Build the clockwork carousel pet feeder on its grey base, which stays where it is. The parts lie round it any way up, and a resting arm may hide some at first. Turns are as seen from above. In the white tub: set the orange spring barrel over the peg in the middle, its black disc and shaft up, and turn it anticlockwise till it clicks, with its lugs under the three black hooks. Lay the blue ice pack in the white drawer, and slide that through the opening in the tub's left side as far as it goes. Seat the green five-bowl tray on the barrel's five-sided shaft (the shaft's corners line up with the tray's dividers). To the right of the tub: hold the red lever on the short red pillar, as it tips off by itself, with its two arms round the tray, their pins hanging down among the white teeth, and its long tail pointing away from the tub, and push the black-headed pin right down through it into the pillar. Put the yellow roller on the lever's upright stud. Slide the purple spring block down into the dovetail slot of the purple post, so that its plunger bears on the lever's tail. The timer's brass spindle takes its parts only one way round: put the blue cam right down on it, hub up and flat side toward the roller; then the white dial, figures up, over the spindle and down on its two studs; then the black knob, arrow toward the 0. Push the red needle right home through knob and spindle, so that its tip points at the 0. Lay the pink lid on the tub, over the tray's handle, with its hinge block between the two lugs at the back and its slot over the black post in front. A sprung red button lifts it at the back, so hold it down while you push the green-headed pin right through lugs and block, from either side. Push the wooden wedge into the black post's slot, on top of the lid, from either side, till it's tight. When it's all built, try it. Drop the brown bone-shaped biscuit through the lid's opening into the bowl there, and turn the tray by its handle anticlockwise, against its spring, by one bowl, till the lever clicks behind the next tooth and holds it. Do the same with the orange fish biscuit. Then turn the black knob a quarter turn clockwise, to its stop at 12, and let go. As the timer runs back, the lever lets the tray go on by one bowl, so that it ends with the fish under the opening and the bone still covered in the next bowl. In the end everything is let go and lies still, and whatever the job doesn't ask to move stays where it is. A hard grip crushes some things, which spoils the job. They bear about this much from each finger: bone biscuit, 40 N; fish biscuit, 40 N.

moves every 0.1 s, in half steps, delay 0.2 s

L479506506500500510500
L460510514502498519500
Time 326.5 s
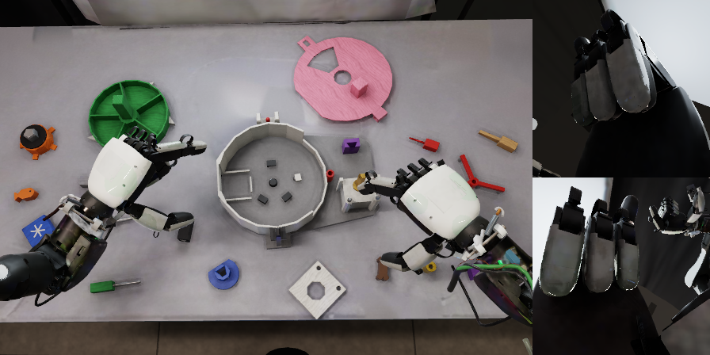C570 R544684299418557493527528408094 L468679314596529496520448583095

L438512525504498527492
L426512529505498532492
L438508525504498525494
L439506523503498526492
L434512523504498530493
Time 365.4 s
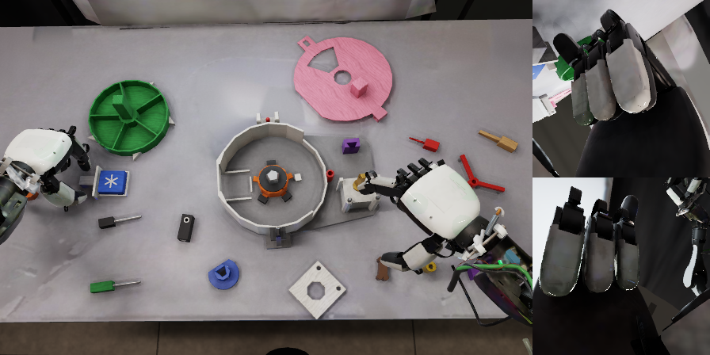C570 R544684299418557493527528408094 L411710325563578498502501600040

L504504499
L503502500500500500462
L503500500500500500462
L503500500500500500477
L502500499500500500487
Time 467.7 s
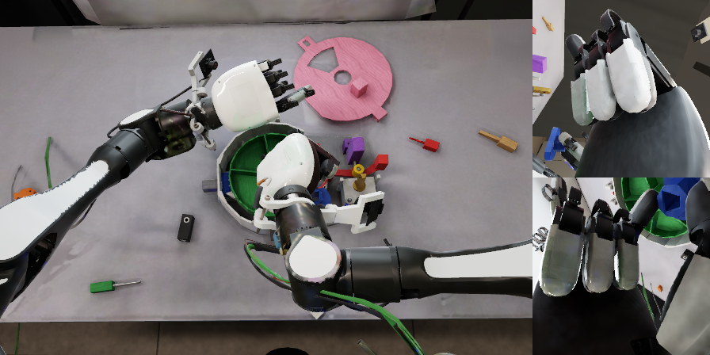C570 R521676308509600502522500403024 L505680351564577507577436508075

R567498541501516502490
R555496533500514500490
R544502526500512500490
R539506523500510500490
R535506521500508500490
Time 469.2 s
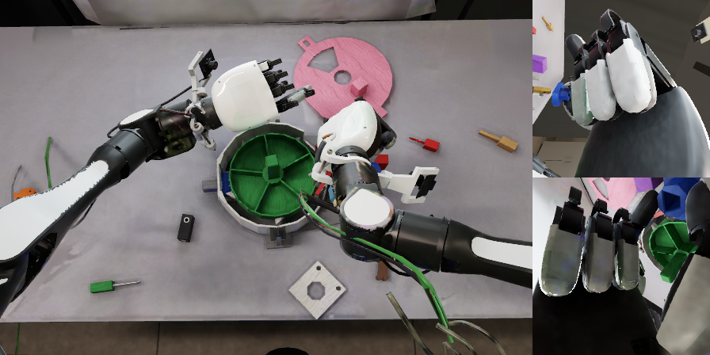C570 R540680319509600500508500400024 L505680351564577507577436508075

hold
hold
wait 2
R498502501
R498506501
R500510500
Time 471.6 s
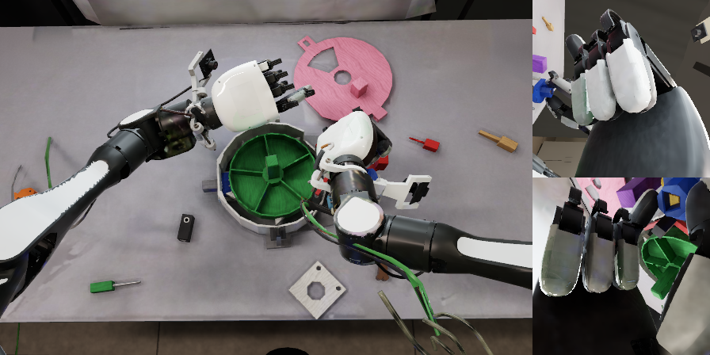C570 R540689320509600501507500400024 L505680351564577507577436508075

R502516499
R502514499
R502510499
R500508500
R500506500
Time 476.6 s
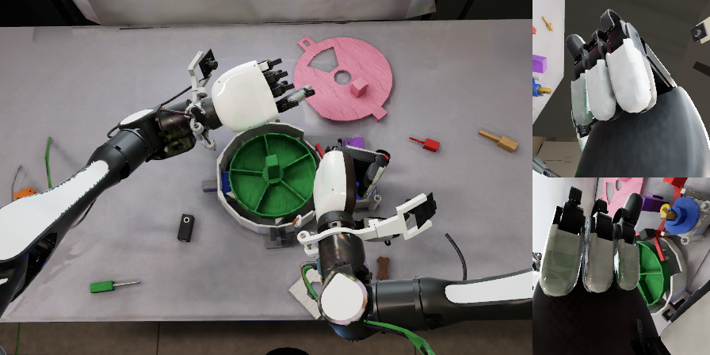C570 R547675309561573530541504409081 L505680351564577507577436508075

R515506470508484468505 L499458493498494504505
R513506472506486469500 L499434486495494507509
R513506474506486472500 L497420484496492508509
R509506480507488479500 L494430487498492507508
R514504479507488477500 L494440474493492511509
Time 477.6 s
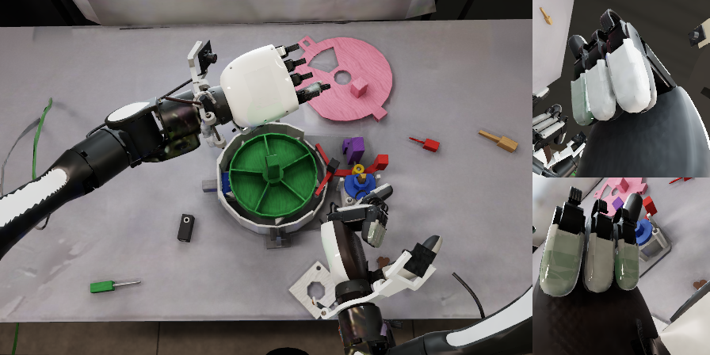C570 R553675298577528557562490422081 L507663338547588501585454525083

R513504482507490479500 L503530446489494524505
R512504483505492481500 L505530449495494522505
R512502483505490478500 L505536442492492522500
R515502483507490477500 L507542433489492522500
R515502483507490477500 L509542431492490522500
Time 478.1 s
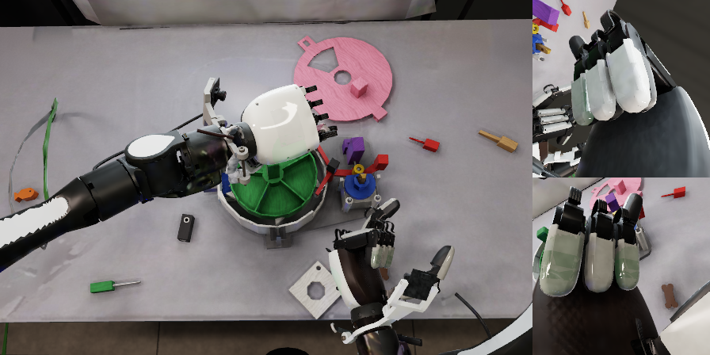C570 R555675293574509566567482428081 L508672325528596494590475535083

R515502483507490477500 L509544431492488522500
R513504482507490477500 L512542432498490520500
R513504482507490477500 L511540434503494520500
R513502482507490477500 L510542430500490516500
R515502483507490477500 L511542427497488513500
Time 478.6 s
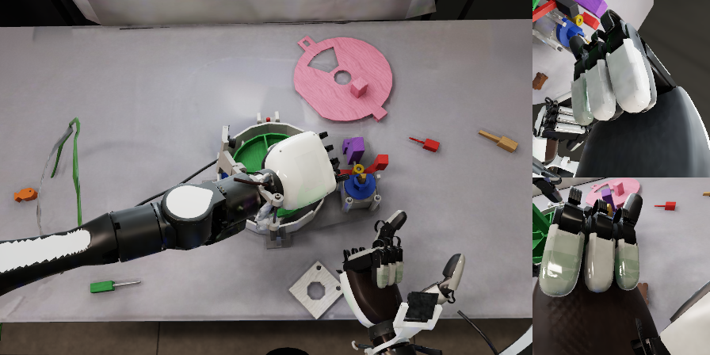C570 R558675289569492572568473432081 L508681312514599490589492545084

R515502483507490477500 L511542427499488511500
R516500485507490477500 L514544425498488507500
R516500485507490477500 L514544425498488507500
R516500485508488475500 L512542426497486503500
R516498485508490478500 L514538432496486498500
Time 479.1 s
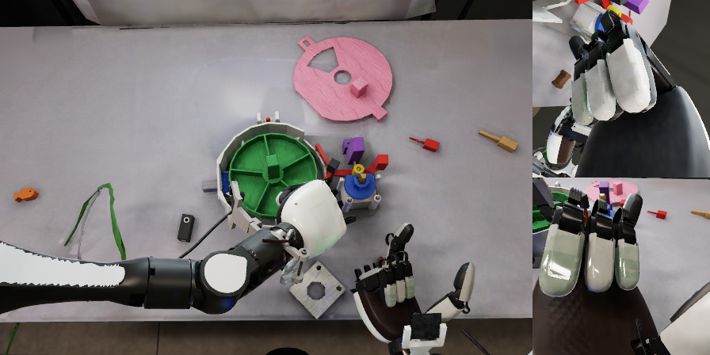C570 R560676285557474578568462437081 L510692295506599490581501558084

R516498487507492479500 L512532442497490500500
R511498491506494485500 L511524453499492498500
R509498492504494486500 L509518460497494497500
R508498491504492486500 L506516467497494497500
R509498492504494486500 L506512472499494498500
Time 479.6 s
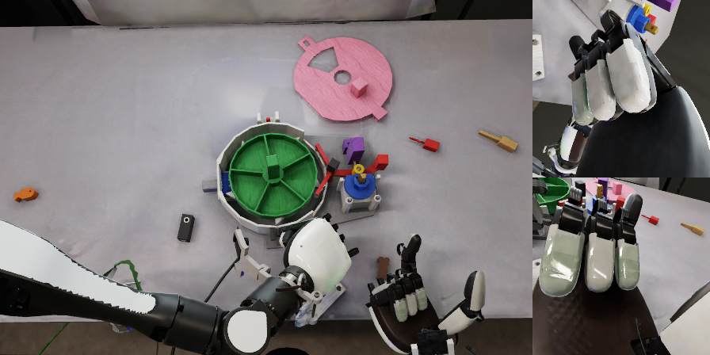C570 R563676282547463580567456440081 L511698284508599489575501566084

R508498494506496488500 L505510478499496498500
R506498495504496489500 L507508479499496498500
R506498495504496492500 L503506482500496497500
R506500498501498494500 L504504486
R508498494502496490500 L504502492
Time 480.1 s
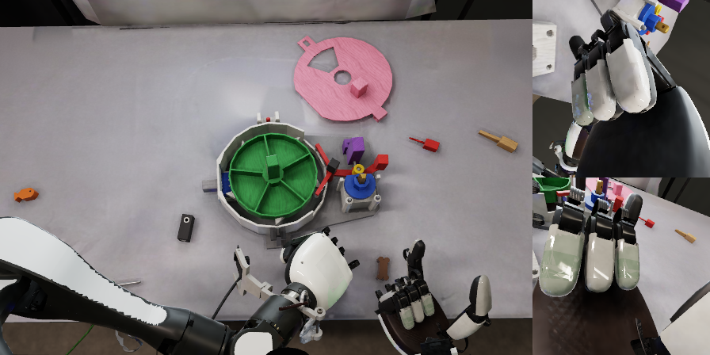C570 R564676280539456581565451442081 L512701279511599489571500570084

R508498491506492485500 L502500496
R508498494506494488500
R506498498503498495500
hold
hold
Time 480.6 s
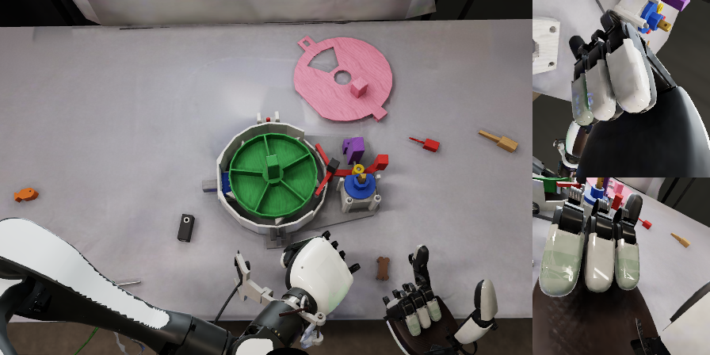C570 R565676278532452582564447444081 L512702278511599489571500570084

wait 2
L508508501
L518516503498500501500
L527524499
L527524499
L523520497
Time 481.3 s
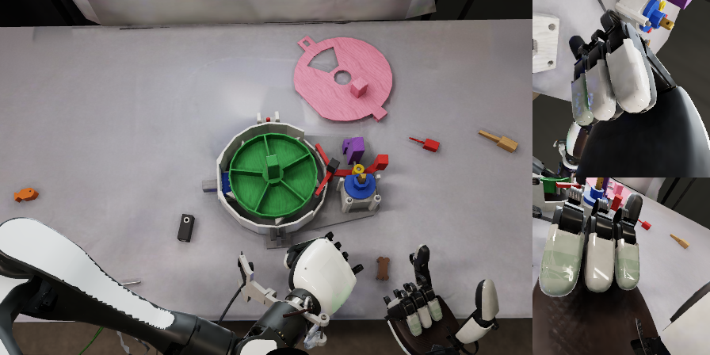C570 R565675278532452581564447444081 L515704278511599489571500570084

L517520496
L512518498
L507518497
L506518498
L504518499
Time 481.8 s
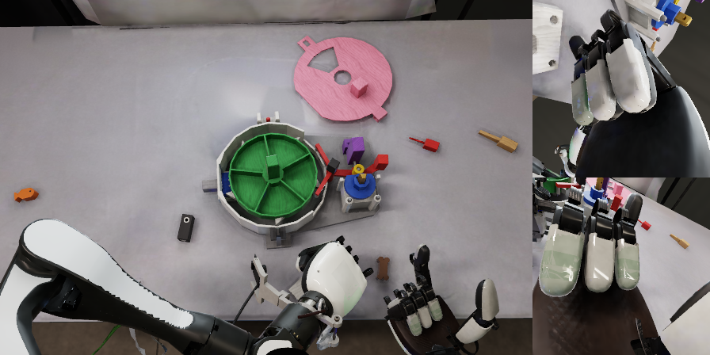C570 R565675278532452581564447444081 L518708277511599488572501570084

L502516499
L502514499
L502508499
L501504502
L498504501500500500460
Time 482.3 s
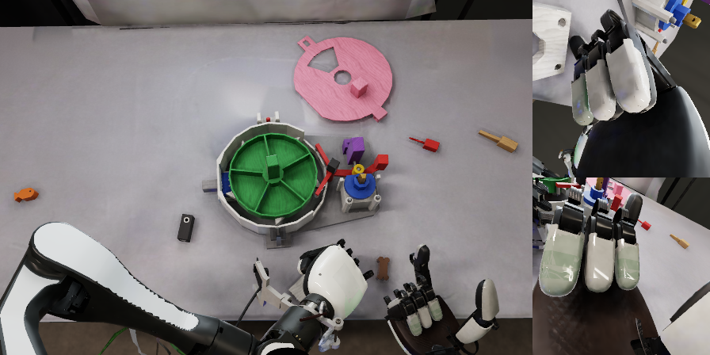C570 R565675278532452581564447444081 L519710277511599489571500570084

L498504501500500500460
L498504501498500501460
L498504501498500501460
L498502501498500501460
L498502501500500500460
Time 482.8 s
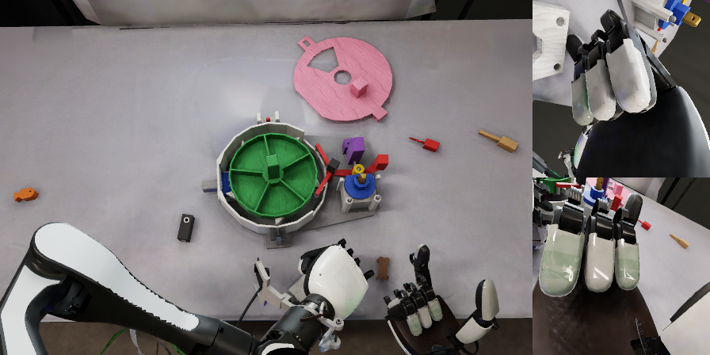C570 R565675278532452581564447444081 L519710277512599489572499570070

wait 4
L498486501
L497470503
L498460501
L501454504
L504464505
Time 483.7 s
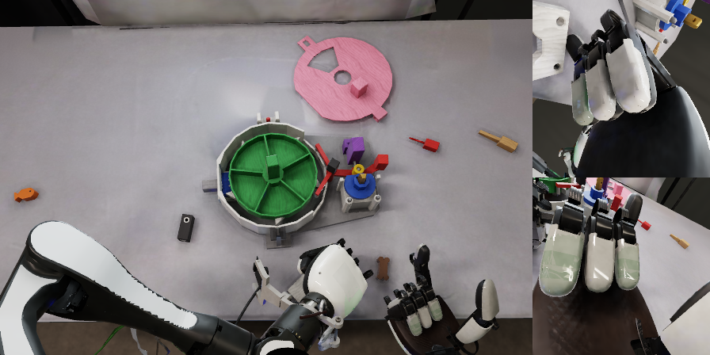C570 R565675278532452581564447444081 L518709277510599487572502570070

L503480503
L500490503
L501492502
L503492503
L501492502
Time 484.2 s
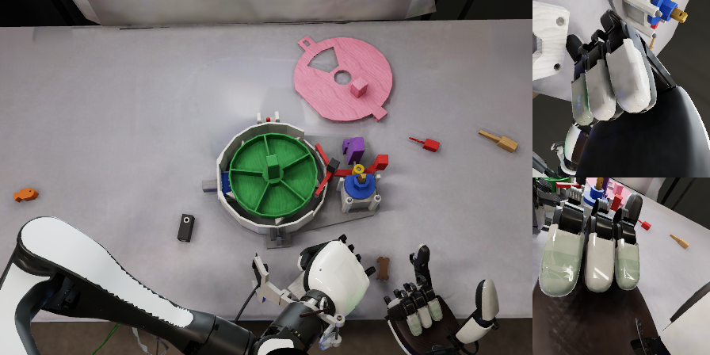C570 R565675278532452581564447444082 L519705277511599487572501570070

L501494502
L500496500
hold
hold
L503492510493500503490
L503484520485500507490
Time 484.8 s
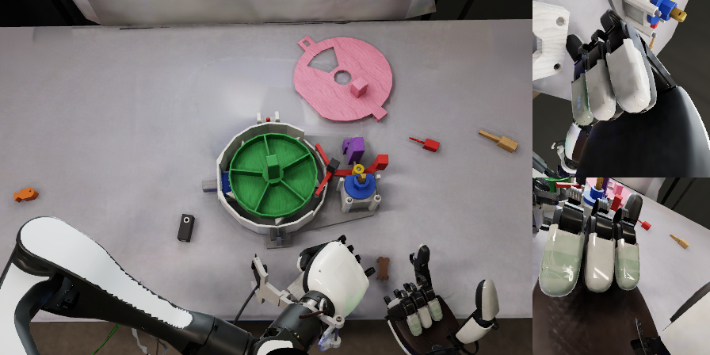C570 R565675278532452581564447444082 L518705277511599488572501570070

L509468531477502506490
L509460539468502505490
L511452542464500503490
L514448546463500502490
L519444543463500502490
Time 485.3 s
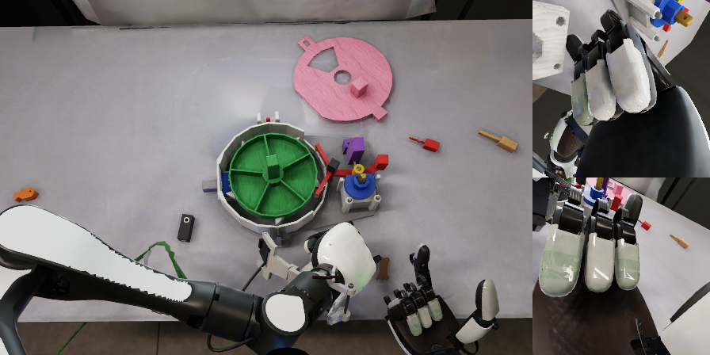C570 R565675278532452581564447444082 L519698281502594465574522564070

L524444540462498500490
L524446540462498500490
L523448538460498501490
L526448536458498503490
L528446534458498503490
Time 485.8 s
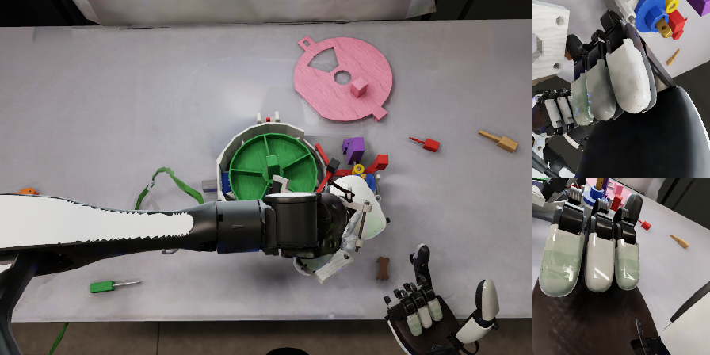C570 R565675278532452581564447444082 L521688289496580441574542552070

R478502502 L528448531460500501490
R455504505498502501500 L528452529463500502490
R434506507 L523462520471500503490
R421506507497500505500 L520472512478500502490
R435504506497498505500 L515482506484502500490
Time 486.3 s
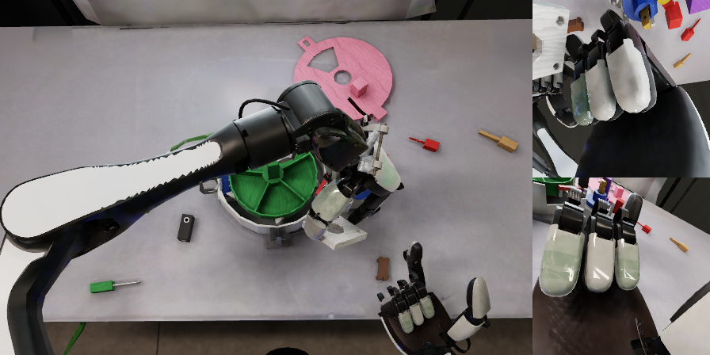C570 R559675279532450580562447442082 L525676298492556418574559533070

R437504505497500505500 L511490501492500499490
R430504505 L507496499
R424504507497498505500 L503498497
R428502506496498508500
R440502505497498505500
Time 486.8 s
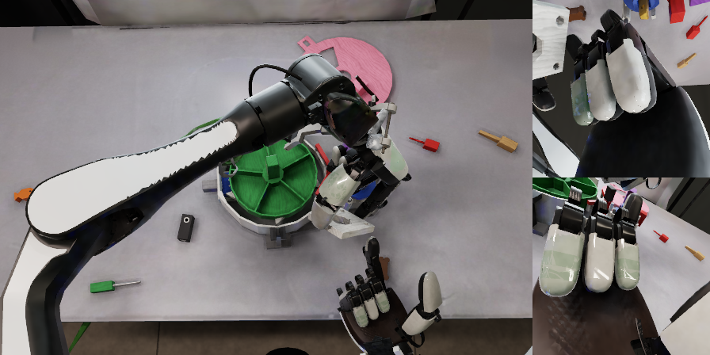C570 R542675281531450581563447443082 L527673299491551414574561529070

R448502503
R457502501
R470502501
R474502500
R477502500
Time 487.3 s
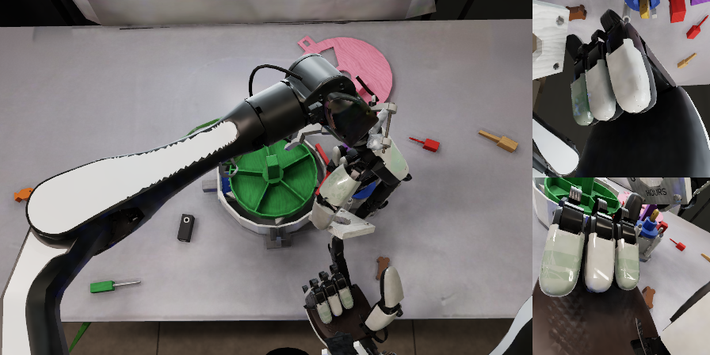C570 R532675282531451581564448444082 L527673299492551414574561529070

R477502500
R478502502
R480502501
R480502501
R483502501
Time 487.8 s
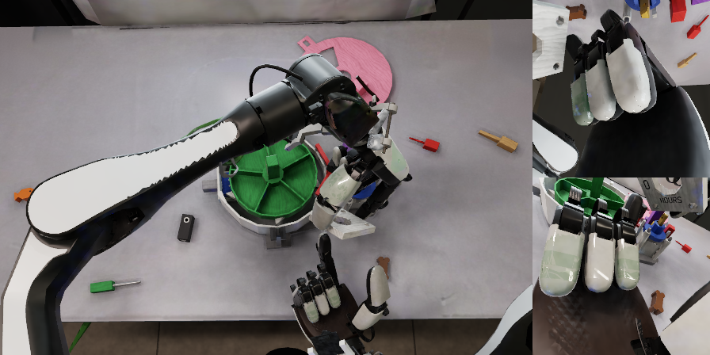C570 R528675283532451581564448444082 L527673299492551414574561529070

R488502502
R493502501
R494502499
R496502498
hold
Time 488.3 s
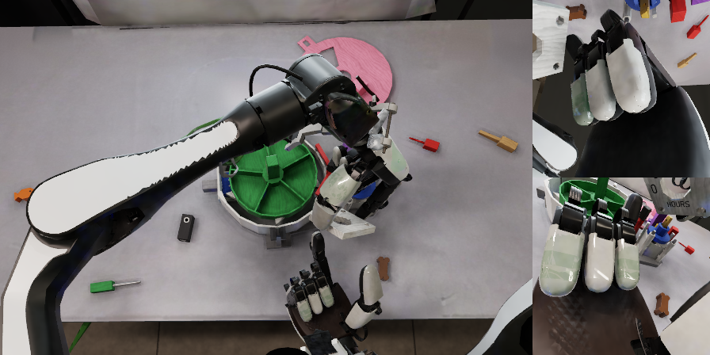C570 R526675283532452582564448444082 L527673299492551414574561529070

hold
hold
R500504513
R503508526
R503508536503502500500
R507504538
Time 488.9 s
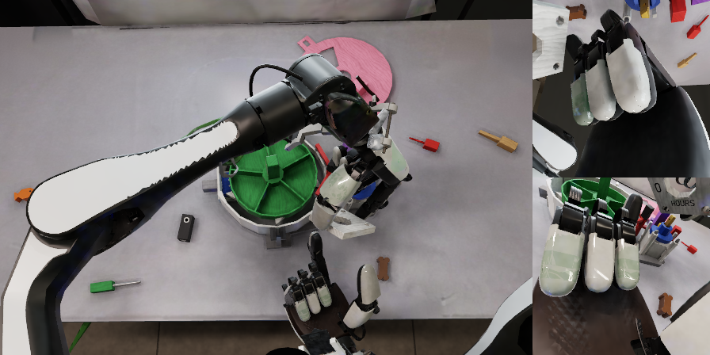C570 R525677285532453582565448445082 L527673299492551414574561529070

R505502532
R506496526
R506492521
R507490518
R508492517
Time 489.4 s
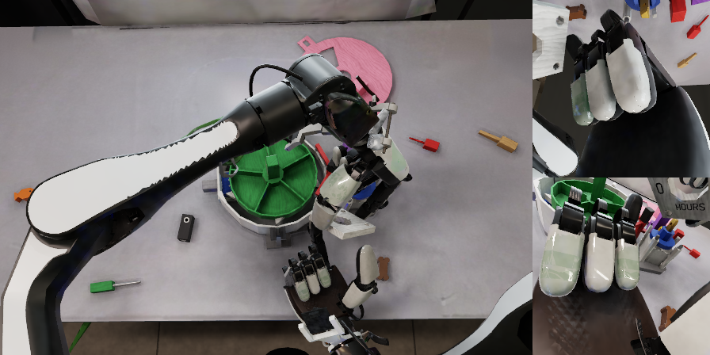C570 R526677291532452581565448444082 L527673299492551414574561529070

R507492515
R508490514
R507492512
R505494506
R503496503
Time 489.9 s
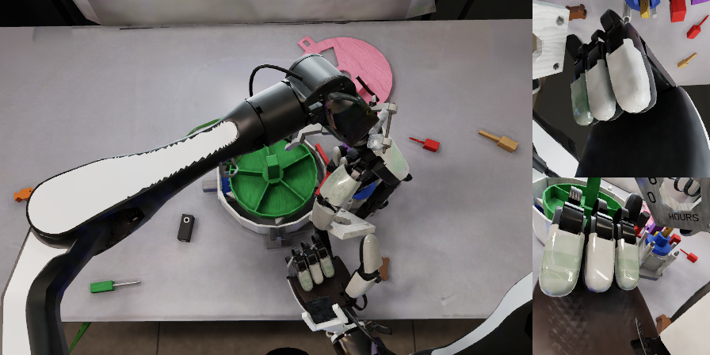C570 R527676295532451581564448443082 L527673299492551414574561529070

R501498502498502501460
R501498502498502501460
R501498502500500500460
R501498502500500500460
R503500500500500500460
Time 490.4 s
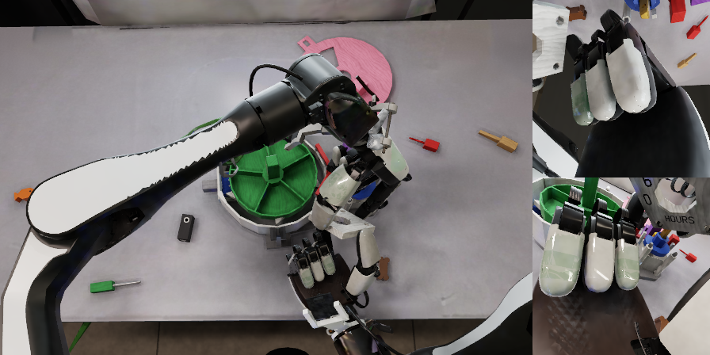C570 R527675295533452581564448443066 L527673299491551414574561529070

R500500500500500500460
hold
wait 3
L500500500500500500520
L500500500500500500520
L500500500500500500516
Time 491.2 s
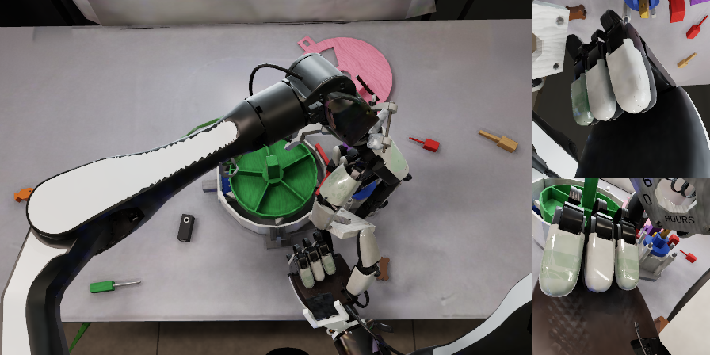C570 R527675295533452581564448443066 L527673299492551414574561529070

L498502501501502502510
L498502501501502502507
L501500502501500502506
L500500503500500500505
L498502501500500500505
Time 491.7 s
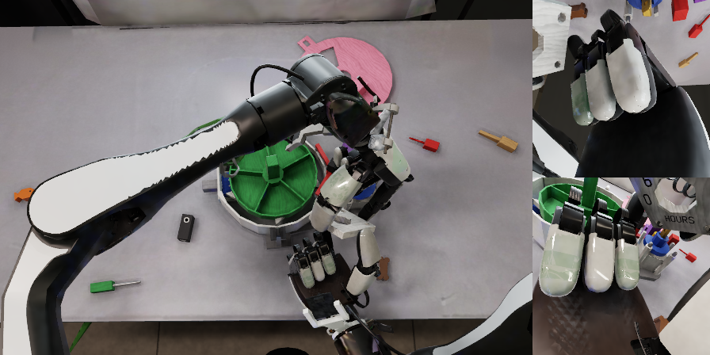C570 R527676295533452581564448443066 L527673298491550414574561528079

L502494512500500500505
L503486520
L505478532504498499500
L507476538509498498500
L501482540516494497500
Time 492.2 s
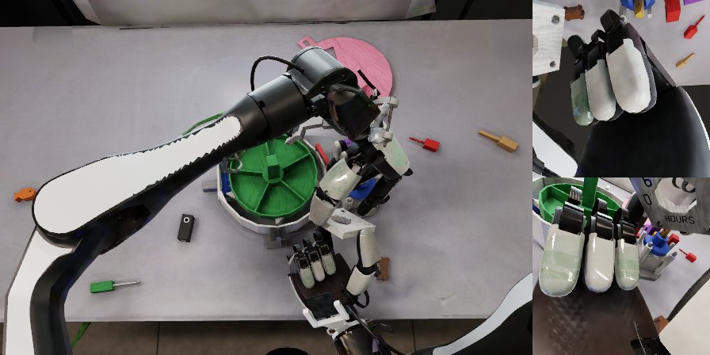C570 R527676295533452581564448443066 L527672301491551414574561529080

L496490539522490495500
L487498538529490492500
L482502538535490490500
L476506537537490488500
L472510538536490487500
